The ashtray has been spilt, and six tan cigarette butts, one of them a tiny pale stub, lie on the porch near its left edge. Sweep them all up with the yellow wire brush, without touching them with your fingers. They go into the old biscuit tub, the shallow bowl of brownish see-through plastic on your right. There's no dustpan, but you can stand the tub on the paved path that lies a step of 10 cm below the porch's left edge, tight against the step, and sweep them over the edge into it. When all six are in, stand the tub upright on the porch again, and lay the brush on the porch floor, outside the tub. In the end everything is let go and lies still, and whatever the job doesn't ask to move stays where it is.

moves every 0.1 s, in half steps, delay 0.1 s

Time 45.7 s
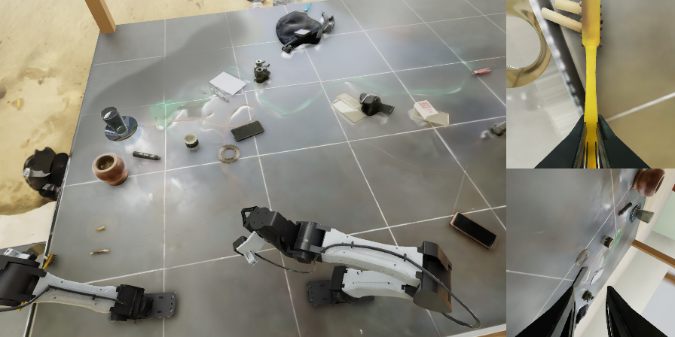C556 R490684338447558562436425515030 L316729296514597518598489483010

L463520502493500495490
L454520503496500494491
L447520506496500492491
L438506507500500494491
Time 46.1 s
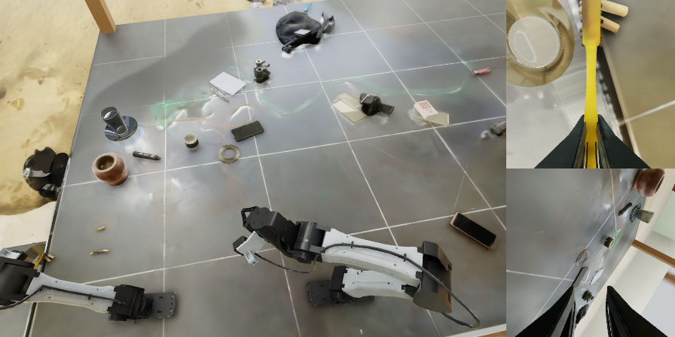C556 R490684338447558562436425515030 L306729297514597518598489483010

L440494508503500492491
L449488507506502496491
L456494505508502496491
L480506503506502496491
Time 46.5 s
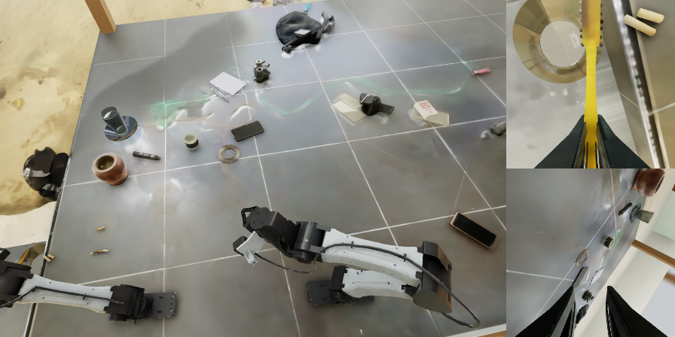C556 R490684338447558562436425515030 L296724299516597520598488483010

L493520502
L505522498500502494491
L505522498500502494491
L504522495500502494491
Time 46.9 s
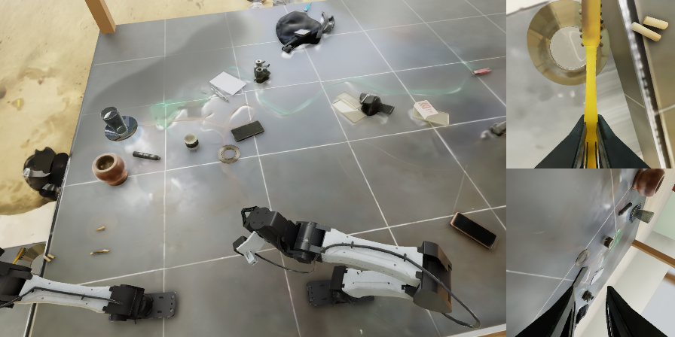C556 R490684338447558562436425515030 L295724300515596522598489482010

L506522496500502494491
L506520496498502493491
L506512496
L501504496
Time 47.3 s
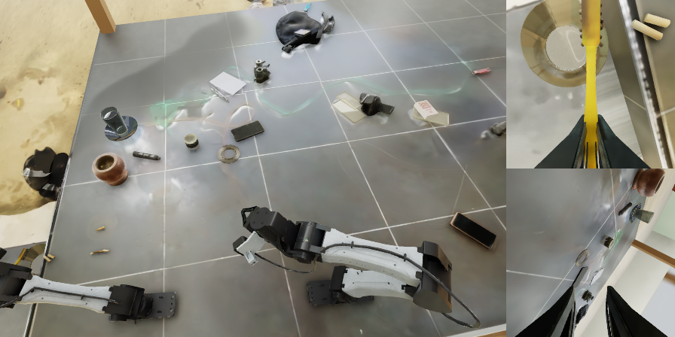C556 R490684338447558562436425515030 L296727300518596521597486481010

hold
hold
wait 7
L527502495
L557500491496498501491
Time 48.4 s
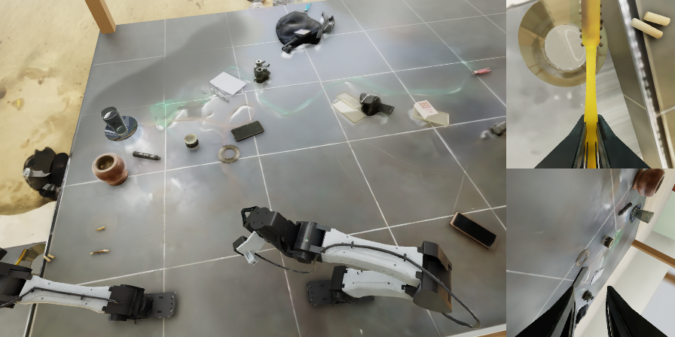C556 R490684338447558562436425515030 L296727299519596521597485481010

L599490485493498502491
L619458482490498509491
L621452484491500512490
L636474488492506499490
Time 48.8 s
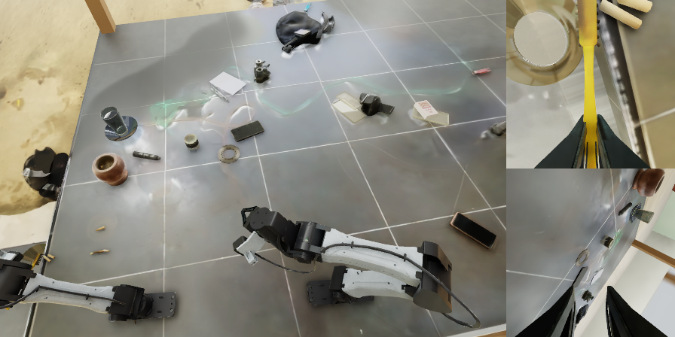C556 R490684338447558562436425515030 L314728296519597517597484484010

L593514485494504504490
L575536481
L545528489
L533520491
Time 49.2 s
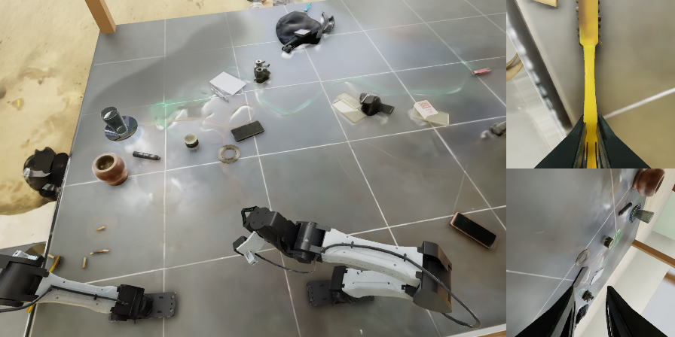C556 R490684338447558562436425515030 L325732294516597517598487484011

L507516498
L490512503495504496490
L472510507
L455510511
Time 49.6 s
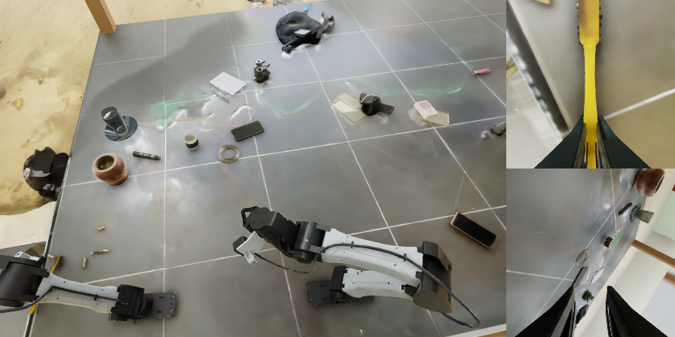C556 R490684338447558562436425515030 L323733294517597517598486483010

L450508514
L448508513
L452506515
L461506514
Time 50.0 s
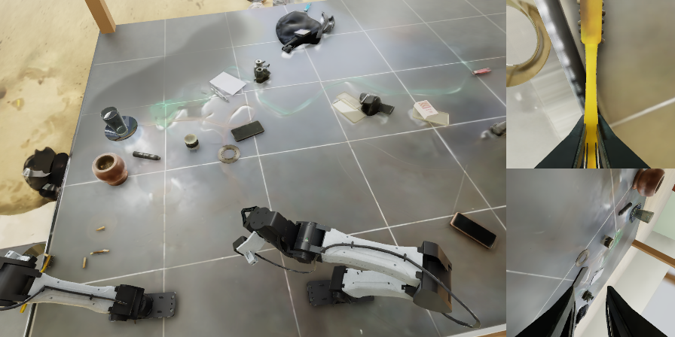C556 R490684338447558562436425515030 L314733295517597516597486483010

L451506516
L433506520499498502490
L429490521504498501491
L437472522506500500490
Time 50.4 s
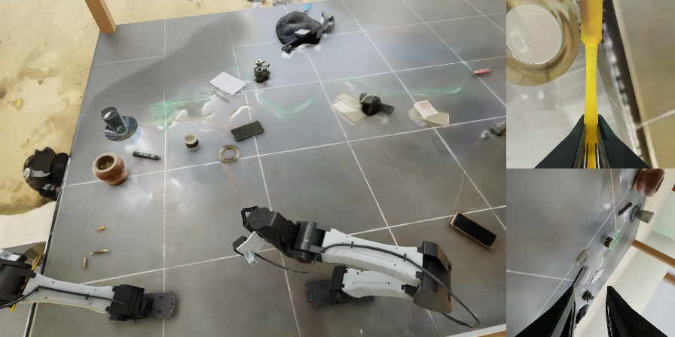C556 R490684338447558562436425515030 L305734296518597516597485483010

L444462520509500503491
L451466518511500504491
L472482518510500502491
L488496515508502501491
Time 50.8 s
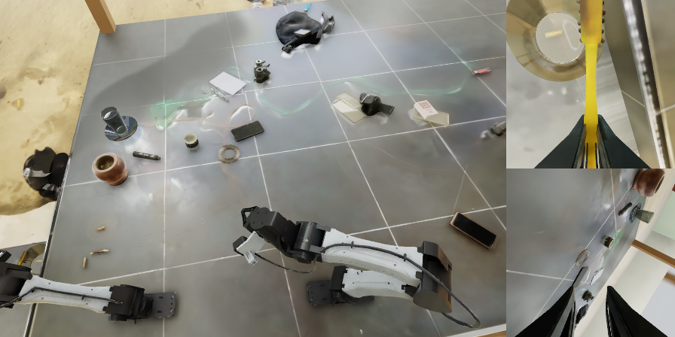C556 R490684338447558562436425515030 L296728297518597518597485482010

L498500512506502500491
L500496511
L500496511
L500498511
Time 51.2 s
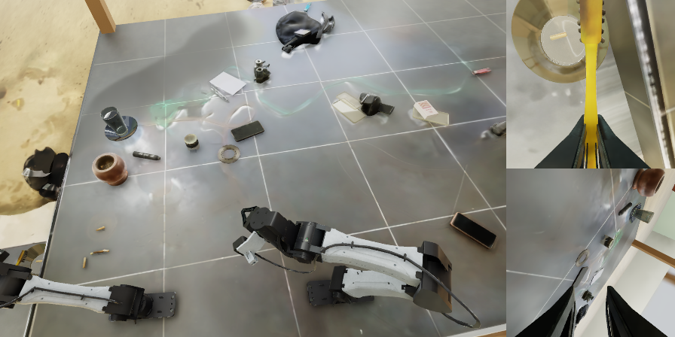C556 R490684338447558562436425515030 L296729298518597519597485482010

L501498509
L500498506
L501498504
hold
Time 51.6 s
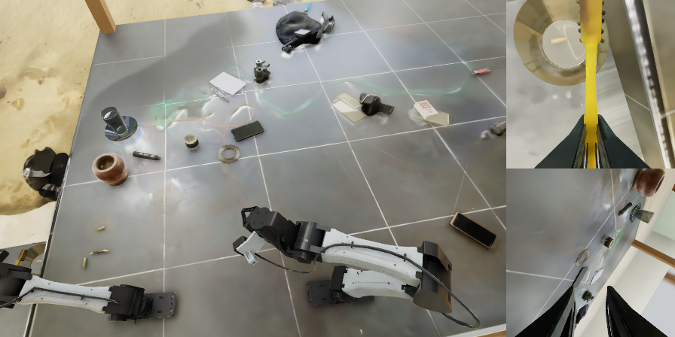C556 R490684338447558562436425515030 L296728299518596520597486482010

hold
hold
L526492503496492501491
L555484507491484501491
L601462509485472501491
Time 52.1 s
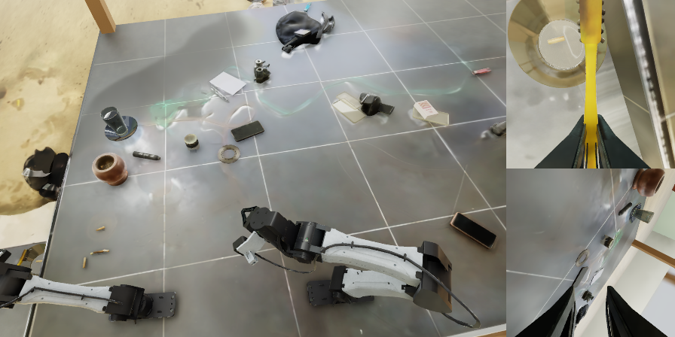C556 R490684338447558562436425515030 L300732299521596520597482484010

L622430510478462507491
L638426512478460509491
L646442508478460507491
L654470503482462502491
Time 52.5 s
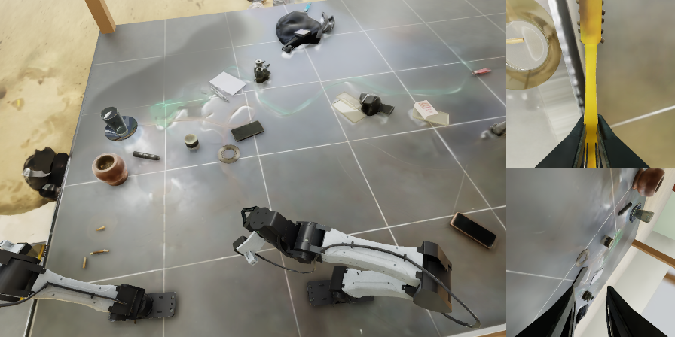C556 R490684338447558562436425515030 L319724301517597516599483498010

L655488501483466500491
L655492501484468503491
L652494502486470503491
L647494500488470504491
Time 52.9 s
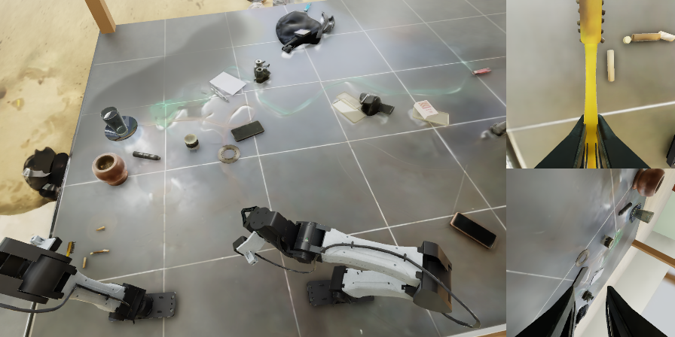C556 R490684338447558562436425515030 L350722304517598511598482513010

L640498500488470504491
L623504500490472505491
L608510501490474505491
L589532500490478503491
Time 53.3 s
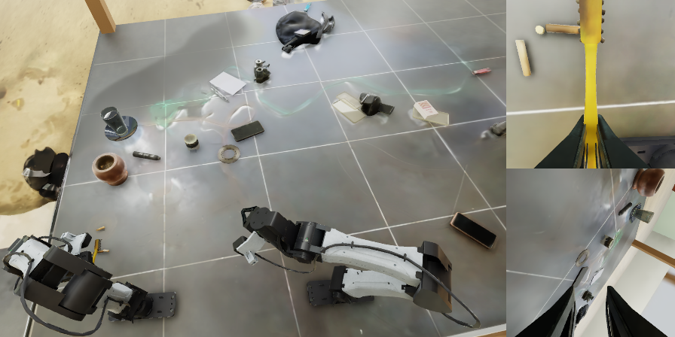C556 R490684338447558562436425515030 L371721306514599509597484521010

L578552501492482504491
L562554499493484502491
L552546498493486502491
L517528495496486505490
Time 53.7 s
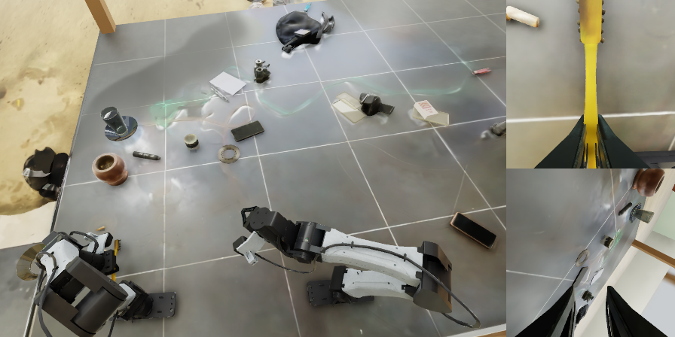C556 R490684338447558562436425515030 L383729307515599507596484524010

L491516490496488505490
L468508488498492506490
L456506486497494503491
L443502486498502506491
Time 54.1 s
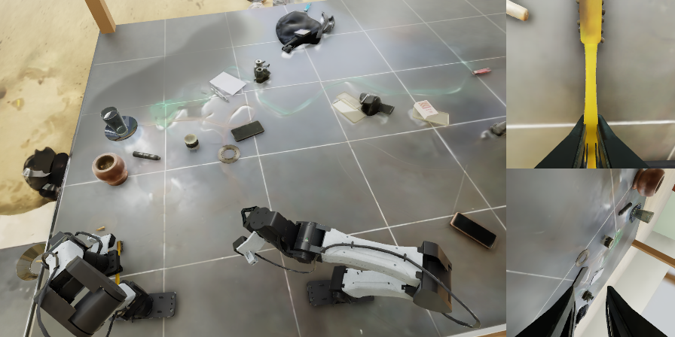C556 R490684338447558562436425515030 L382731307516598507594482528010

L434500482497506508491
L434500476497512509491
L433500474497516509491
L432500475497518509491
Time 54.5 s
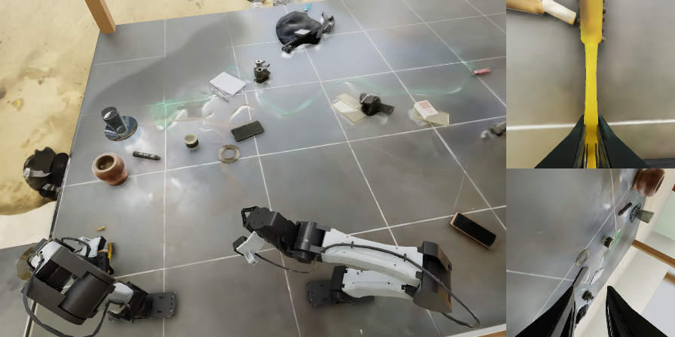C556 R490684338447558562436425515030 L374731305517598508595481526010

L428500476497520509491
L425500477497522509491
L423500478497524509491
L420500480497526509491
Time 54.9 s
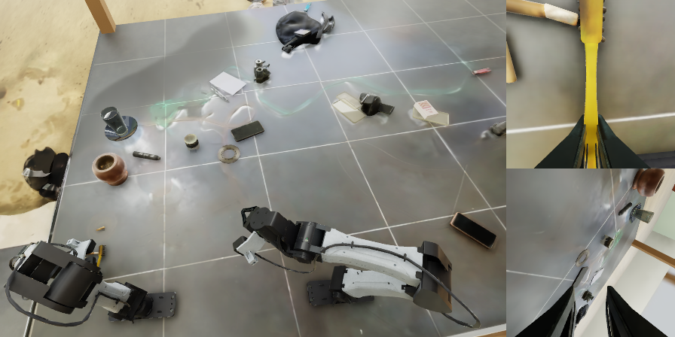C556 R490684338447558562436425515030 L364731303518598507597482518010

L420500480497526509491
L420500480497524509491
L420500480495522507491
L418500479495518507491
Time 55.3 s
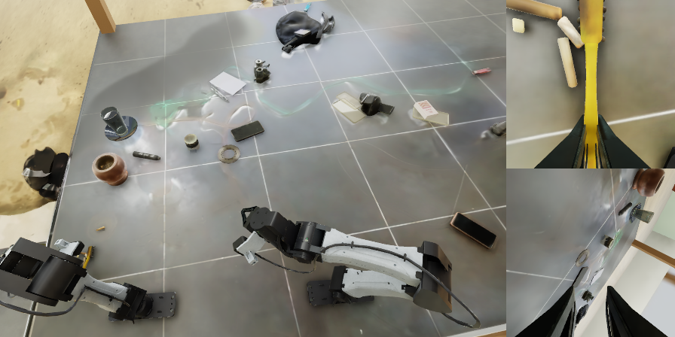C556 R490684338447558562436425515030 L351732302516599506598484506010

L416500478496512505491
L418498479494508504491
L418498481494504504491
L420498481494502504491
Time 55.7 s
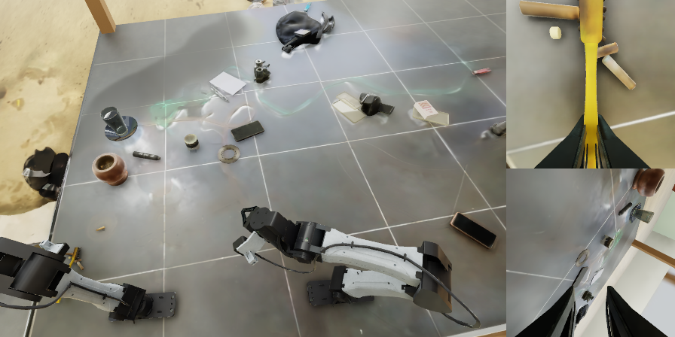C556 R490684338447558562436425515030 L337732301515599506599485501010

L420500481495502502491
L430500483495500502491
L440500484495500502491
L463490491493500502491
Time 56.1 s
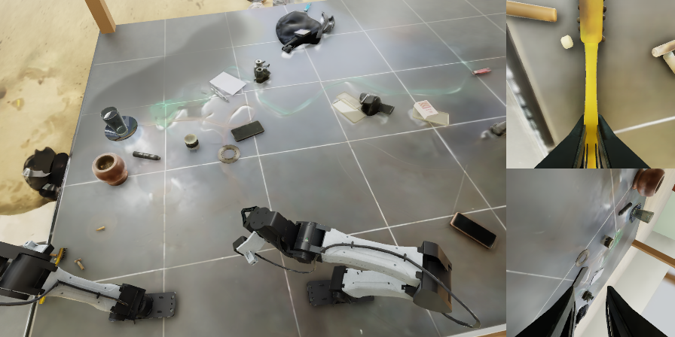C556 R490684338447558562436425515030 L327732300515599506599485501010

L475480497493500502491
L486482497495500502491
L489490496495500502491
L496498494
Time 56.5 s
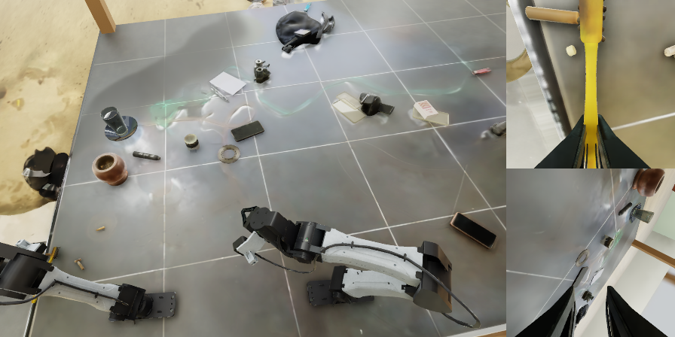C556 R490684338447558562436425515030 L323730301515599506599485501010

L496500494
L496500492495498502491
L496500492495498502491
L498500495
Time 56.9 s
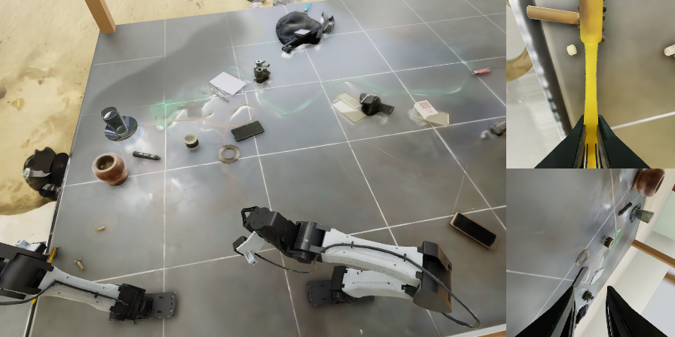C556 R490684338447558562436425515030 L323730300515599505599485501010

L497500497
hold
hold
hold
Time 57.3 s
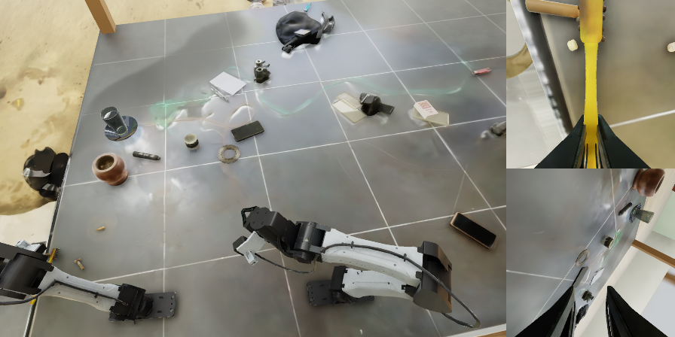C556 R490684338447558562436425515030 L323730300514599504599486501010

hold
L499498474496526501491
L500498447493554502491
L495500445490566503491
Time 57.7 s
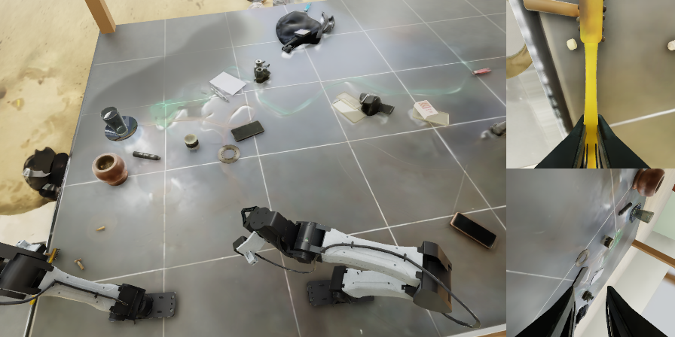C556 R490684338447558562436425515030 L322730298514599501599486493010

L490500445491566501491
L479502475494548500491
L465506498496530499491
L456508510499516497491
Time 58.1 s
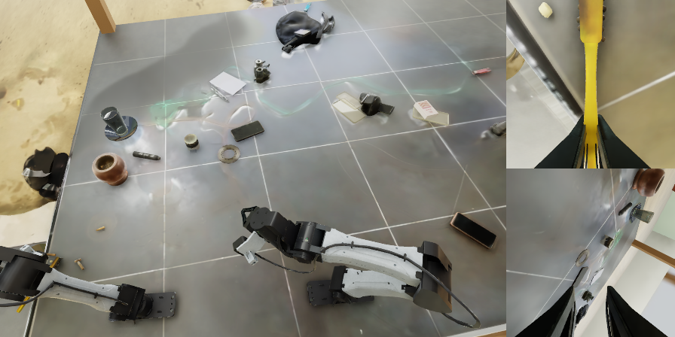C556 R490684338447558562436425515030 L318730293511599495595487470010

L456510516499510497491
L455506518499508497491
L453502519499506497491
L456502520
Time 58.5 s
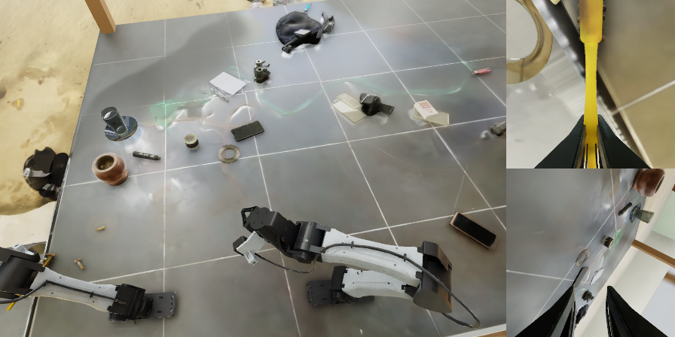C556 R490684338447558562436425515030 L310730295512599494594486468010

L459504519
L450500520503504497491
L441496523506504496491
L448492519515504495491
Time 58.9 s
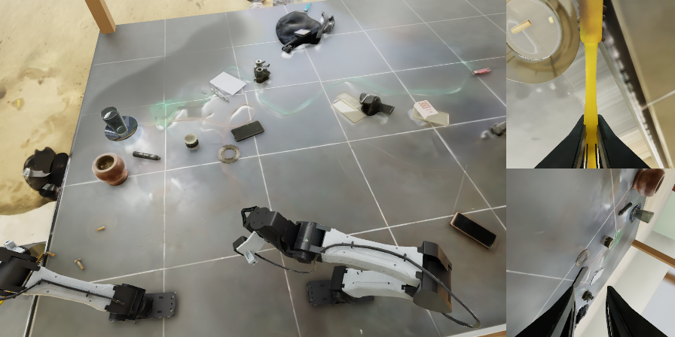C556 R490684338447558562436425515030 L302730297513599493593486468010

L462488516524504492491
L483492513522504493491
L491498507518504496491
L502504501512502496491
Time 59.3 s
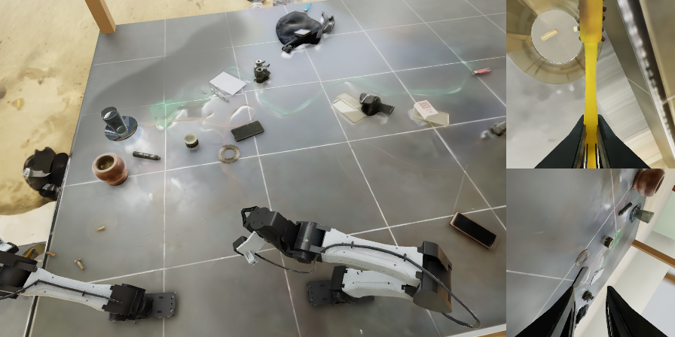C556 R490684338447558562436425515030 L295727300515599500593486465010

L506506502508502495491
L506506502506502496491
L504506499506502496491
L504506499
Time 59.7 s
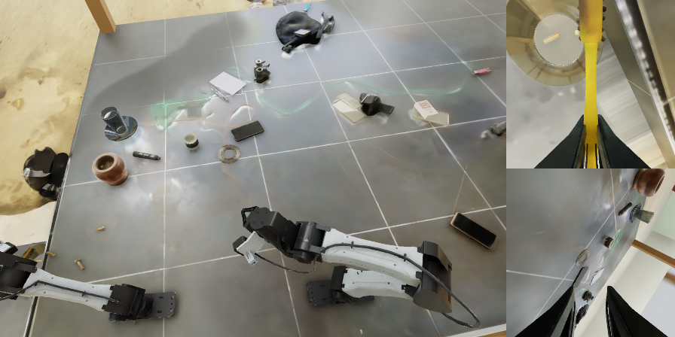C556 R490684338447558562436425515030 L295727301516599502593486465010

L503506497
hold
hold
hold
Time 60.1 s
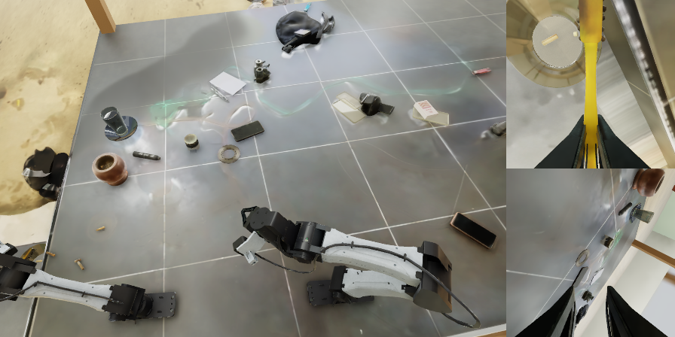C556 R490684338447558562436425515030 L296728300517599504592486464010

hold
L526488505497506501491
L553474511495512502491
L599456504492518505491
L620426492490520516491
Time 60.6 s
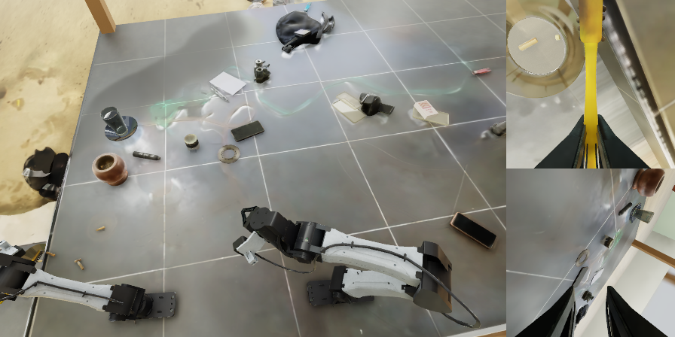C556 R490684338447558562436425515030 L305732299523597503590480462010

L637426475489522519491
L645448459488520517491
L637472450487516512491
L628484451486514510491
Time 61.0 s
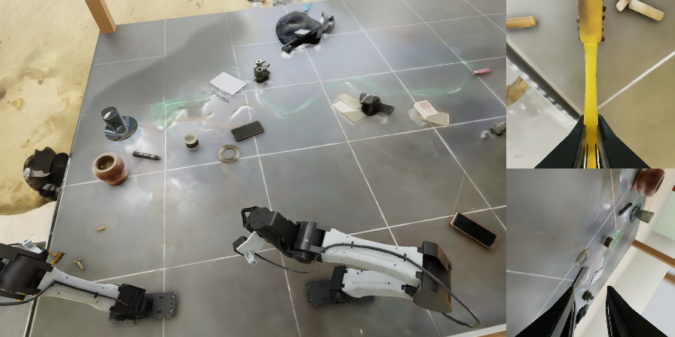C556 R490684338447558562436425515030 L330724295518598497587483455010

L603498457490512511491
L585510459491510512491
L563530455492506510491
L553544449494504506491
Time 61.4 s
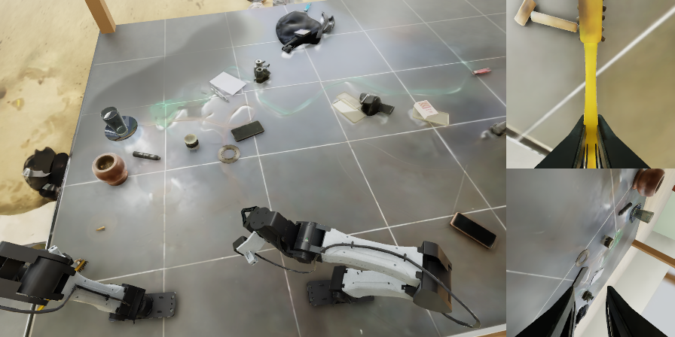C556 R490684338447558562436425515030 L344726290515599494586484451010

L529536462494502504491
L514520479494504504491
L485506501495504507491
L471502511495502507491
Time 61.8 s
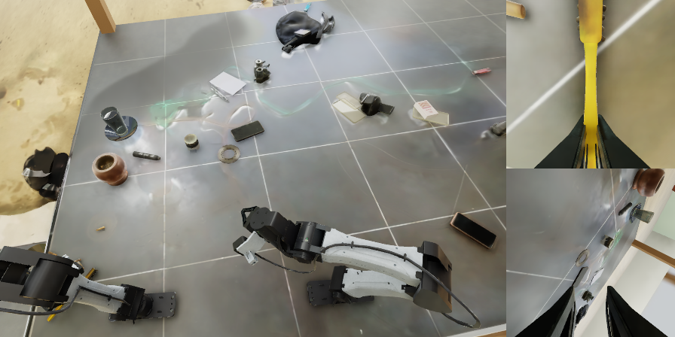C556 R490684338447558562436425515030 L349732286515599494585484450010

L456502520495498507491
L444498526495494507491
L440496531495490507491
L441494534495486507490
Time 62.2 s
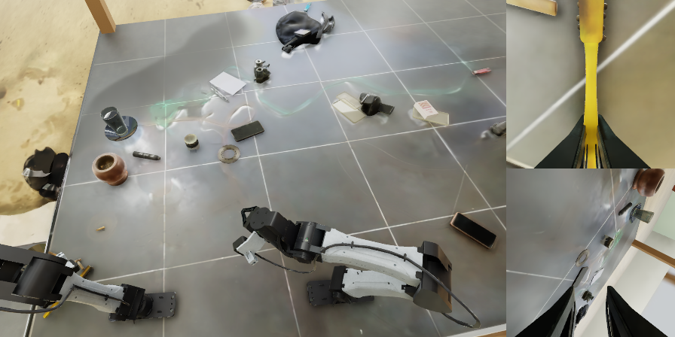C556 R490684338447558562436425515030 L341732289514599494586484451010

L441492534495484507490
L445492533495484507490
L445492529496476505490
L445492527496468505491
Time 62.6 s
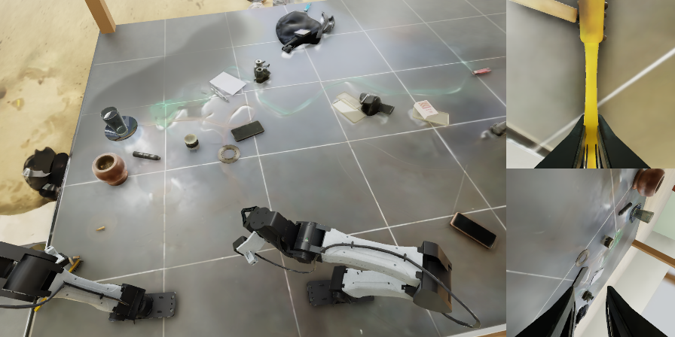C556 R490684338447558562436425515030 L332732294514599494589485457010

L444492518496456505490
L445492510498446506490
L449494507499458504491
L450494508499472504490
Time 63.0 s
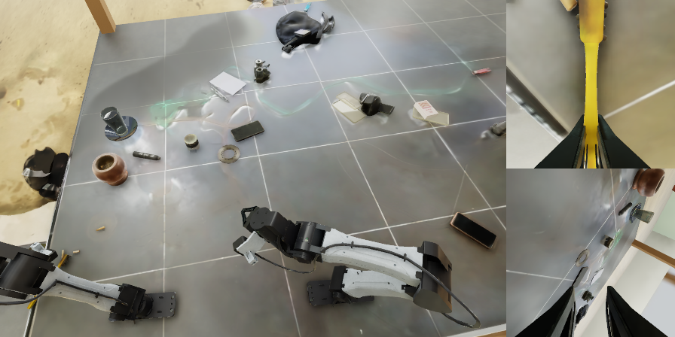C556 R490684338447558562436425515030 L325732296515599495595485473010

L464488504499484504491
L473484503498490506491
L487484502499492504491
L489488500499494504491
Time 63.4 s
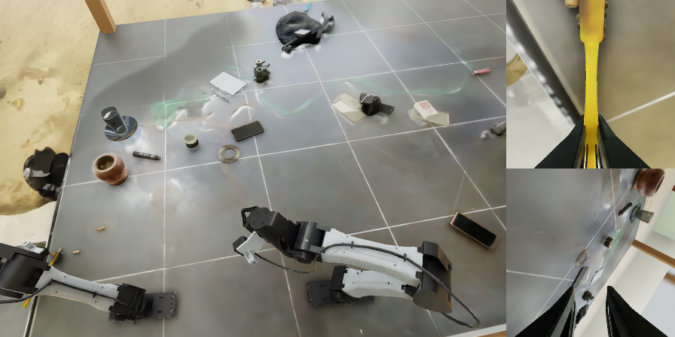C556 R490684338447558562436425515030 L320731297515599496597485480010

L492494499
L494494500
L494494500
L494494500
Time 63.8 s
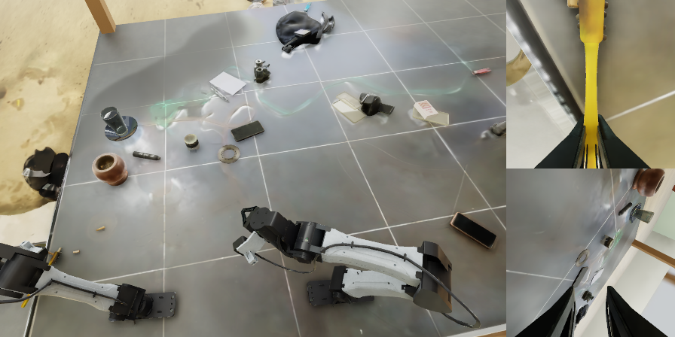C556 R490684338447558562436425515030 L320730297515599496597485480010

L494496500
L496496499
hold
hold
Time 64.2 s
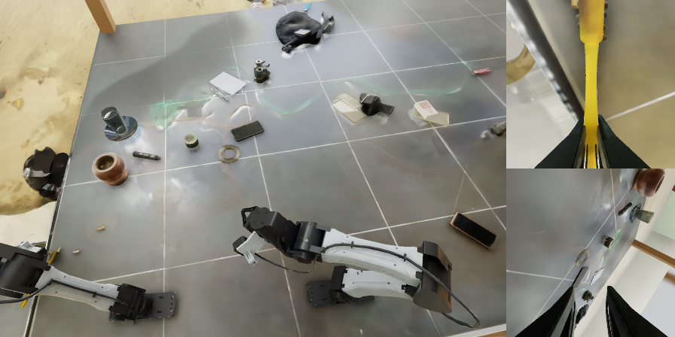C556 R490684338447558562436425515030 L319730297514599496597485482010

hold
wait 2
L504482499
L511466500
L531478507497500503491
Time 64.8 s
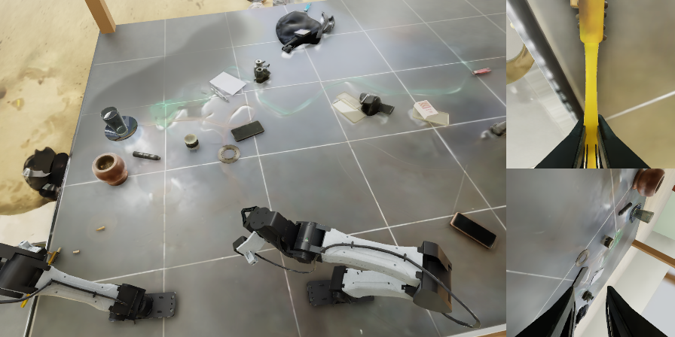C556 R490684338447558562436425515030 L321729297516599495597483483010

L544492514495498507491
L553500513495498507491
L550508514494498504491
L520508509
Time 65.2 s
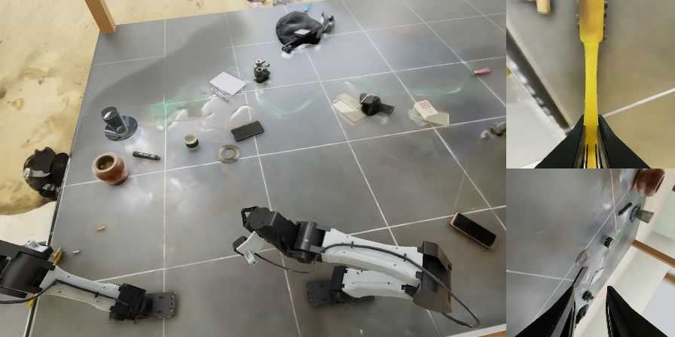C556 R490684338447558562436425515030 L327730297515599493598484485010

L494508506
L471506504
L454506504
L449508505
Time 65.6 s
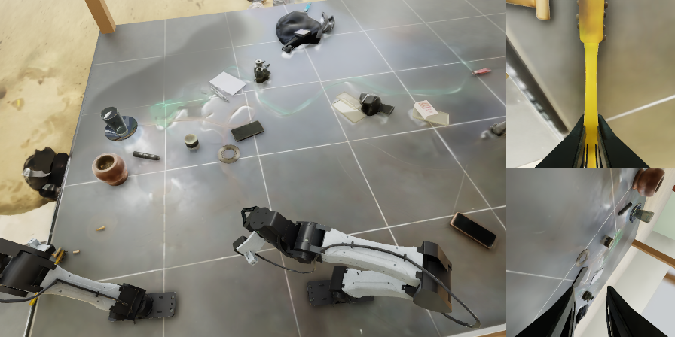C556 R490684338447558562436425515030 L322731299513599493598487486010

L449508505
L452508502
L456508499
L449508501501502498491
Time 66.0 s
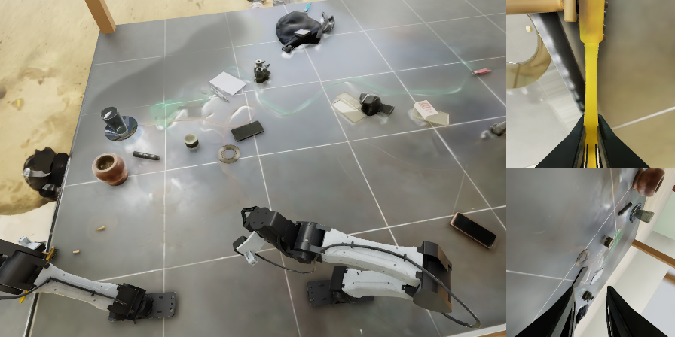C556 R490684338447558562436425515030 L314731300512599493598487486010

L442508502
L435500504503504497491
L431494507507504498491
L442484509510504497491
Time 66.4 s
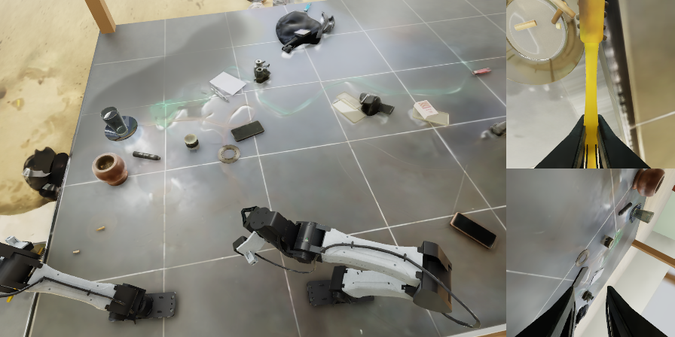C556 R490684338447558562436425515030 L303730300513599493598486486010

L454478511513504498491
L499480508513498498491
L538486505511492500491
L597482503508484496491
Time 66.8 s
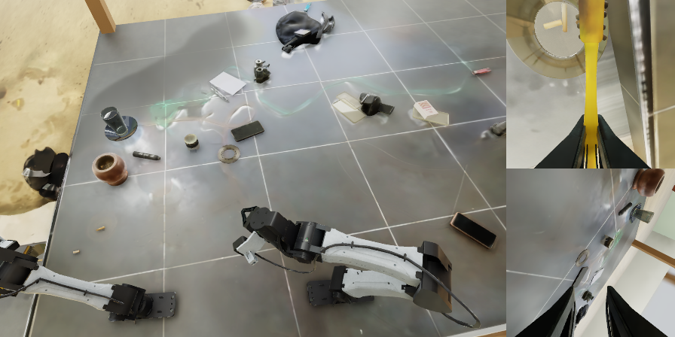C556 R490684338447558562436425515030 L300729301516599496598484487010

L629456502506474500491
L648444507504472506490
L655454514500472506491
L654476516497476503491
